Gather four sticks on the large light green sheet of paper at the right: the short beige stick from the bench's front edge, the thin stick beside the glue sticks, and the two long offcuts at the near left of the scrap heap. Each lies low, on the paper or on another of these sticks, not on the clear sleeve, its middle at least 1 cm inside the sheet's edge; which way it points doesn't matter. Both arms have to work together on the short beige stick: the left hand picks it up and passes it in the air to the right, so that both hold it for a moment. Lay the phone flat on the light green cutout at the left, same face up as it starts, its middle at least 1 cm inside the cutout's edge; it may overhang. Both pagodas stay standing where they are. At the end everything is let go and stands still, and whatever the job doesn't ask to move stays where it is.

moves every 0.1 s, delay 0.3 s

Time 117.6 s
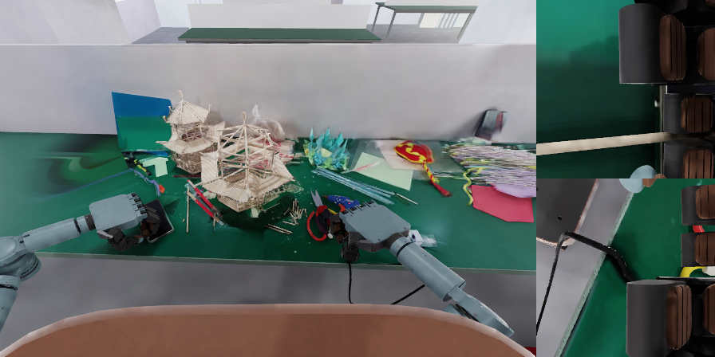C544 R550629322496598481495481402025e618624240 L409645338492599488547515587006e369619248 E500545

L488495490500500500518
L488496490500500500525
L488497491500500500519
L488498491500500500526
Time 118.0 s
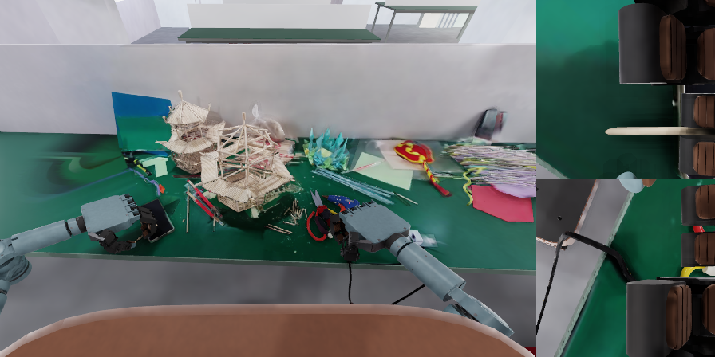C544 R550629322496598481495481402025e618624240 L405643335493599488548514587032e367619246 E500545

L488498491500500501518
L491494493499500501516
L494491495499500500510
L497482498500500500505
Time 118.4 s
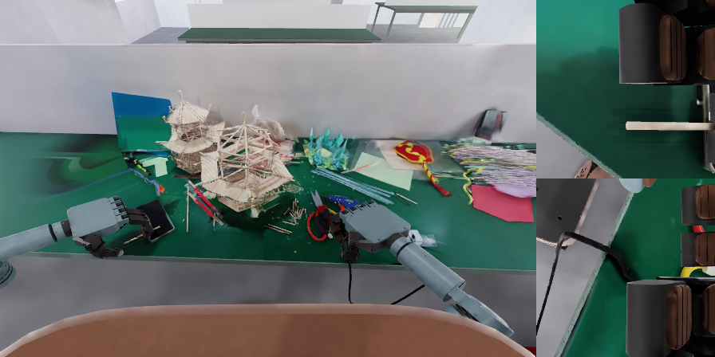C544 R550629322496598481495481402025e618624240 L400641331493599488548514587065e364617243 E500545

L499474499
L499484500
L499497500
hold
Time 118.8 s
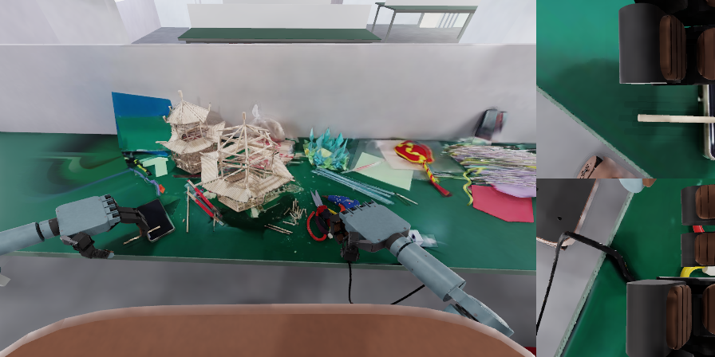C544 R550629322496598481495481402025e618624240 L398635329493599486547516587077e361616242 E500545

hold
L500502502502496500500
L501502504504492501500
L502505505507484501486
L502506507510478501487
